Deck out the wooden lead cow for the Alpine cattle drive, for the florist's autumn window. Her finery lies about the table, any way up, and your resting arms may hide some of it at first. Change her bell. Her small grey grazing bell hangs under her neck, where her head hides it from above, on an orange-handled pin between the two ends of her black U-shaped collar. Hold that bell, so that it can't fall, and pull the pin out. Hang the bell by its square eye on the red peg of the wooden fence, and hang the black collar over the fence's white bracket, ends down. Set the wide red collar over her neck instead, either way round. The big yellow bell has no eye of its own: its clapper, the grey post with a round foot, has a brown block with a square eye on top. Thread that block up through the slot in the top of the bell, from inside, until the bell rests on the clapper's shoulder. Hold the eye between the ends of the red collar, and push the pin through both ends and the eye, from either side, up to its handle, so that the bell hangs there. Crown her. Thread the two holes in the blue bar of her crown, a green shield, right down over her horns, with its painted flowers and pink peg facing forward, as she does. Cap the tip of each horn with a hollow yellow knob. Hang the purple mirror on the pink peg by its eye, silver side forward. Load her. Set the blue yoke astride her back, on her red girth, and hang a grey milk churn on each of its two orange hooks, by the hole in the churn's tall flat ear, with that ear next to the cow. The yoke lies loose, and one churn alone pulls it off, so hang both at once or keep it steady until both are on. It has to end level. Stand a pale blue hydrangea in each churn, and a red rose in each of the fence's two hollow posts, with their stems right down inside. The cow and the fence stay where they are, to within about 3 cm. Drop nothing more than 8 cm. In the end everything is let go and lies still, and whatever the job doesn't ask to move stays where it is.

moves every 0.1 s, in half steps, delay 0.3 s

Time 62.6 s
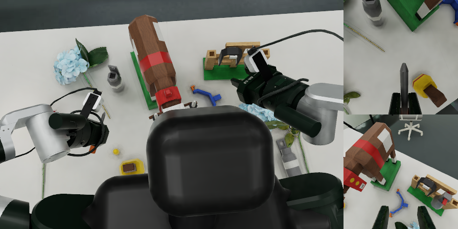C578 R546718320448563558577506564039e629646259 L451747290531593521590478462009e390653246

R468472521534496525500 L574410565534504461493
R470474519531492529500e501614450 L570412567536504461493
R472474520531490529500e488638431 L573414563538504459493
R484480521526494526500 L571418561538504457493e502576496
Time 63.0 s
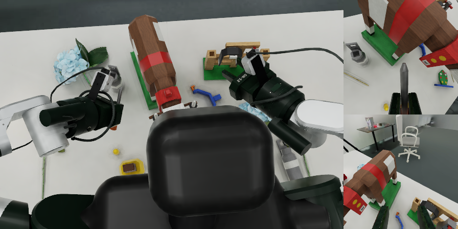C578 R539711324439538569576502565039e630659257 L467729304554575539582465454009e389651246

R486482519520494522500 L569420559538504455493
R491486515515494515500 L567418562539502451493
R493488511511496513500 L569416563541504448493
R495490510509496513500 L565418562543504448493
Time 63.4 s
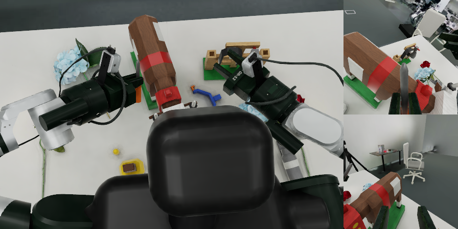C578 R533706327428511569570501572039e626683245 L482710317574542553568457440009e391661246

R495490510509494513500 L563422560541504450493
R489484513514488517500 L561424556541504452493
R482476516520482526500 L561424554543504452493
R478468522523474532500 L543450538529502465493
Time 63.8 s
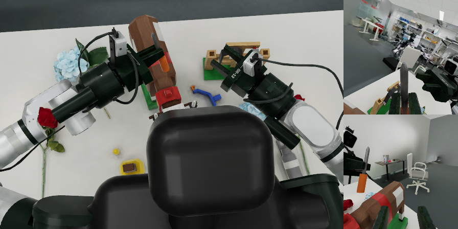C578 R530704329424499565565501576039e615701237 L496693329582496556549456425009e399684250

R474466524525468534500 L526472522516502479493e545514536
R476470524523464532500 L509488511507500493493e514498519
R476474522520462528500 L506496505
R484482517512474519500
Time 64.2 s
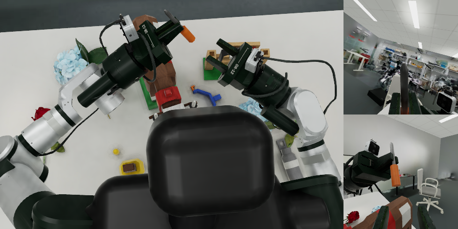C578 R526699331417476549551499586039e598715239 L506680338577459549536464414009e415698259

R489488511507486511500
R495496506502494504500e500494520
R498496502e505496509
hold
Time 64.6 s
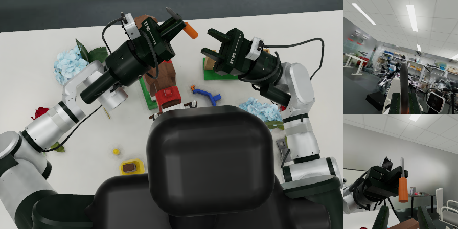C578 R522695334414457526531495595039e588717254 L507679339576457548535465413009e416698262

hold
hold
hold
R488496503
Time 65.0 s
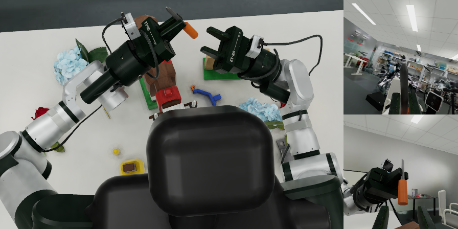C578 R522694334414456525530495595039e587716256 L507679339576456548535465413009e416698262

R477488506
R463478511
R455474512
R459476510
R465480507
R480488504
